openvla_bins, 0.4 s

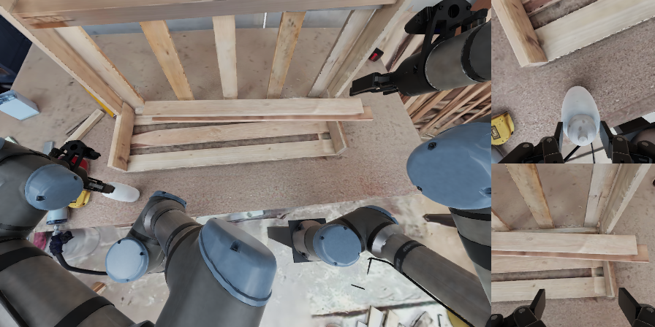R 315 -187 442, -6 -16 99, 100 -4 5, 88. L -485 83 587, -3 34 94, 96 28 -7, 49. Camera 761, 3 -34 -94

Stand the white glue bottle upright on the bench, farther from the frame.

128 128 128 128 128 128 255 128 127 126 128 128 128 0
